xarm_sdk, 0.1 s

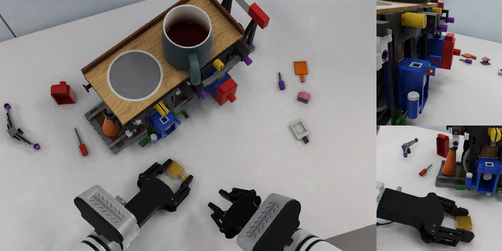R 272 -81 55, 61 41 -68, 55 -83 0, 24. L 350 -23 16, 49 -77 -40, -82 -56 8, 44. Camera 166 10 922, 28 -9 -96, -29 -96 0
right.set_servo_cartesian([272.2, -80.9, 54.6, -180.0, -47.2, 33.5])
right.set_gripper_position(325)
left.set_servo_cartesian([350.2, -23.0, 15.8, 169.2, -65.9, -45.9])
left.set_gripper_position(608)

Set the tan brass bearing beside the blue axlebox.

right.set_servo_cartesian([272.2, -80.8, 54.8, -179.9, -47.2, 33.4])
right.set_gripper_position(332)
left.set_servo_cartesian([350.5, -23.4, 16.7, 168.9, -65.9, -45.5])
left.set_gripper_position(489)
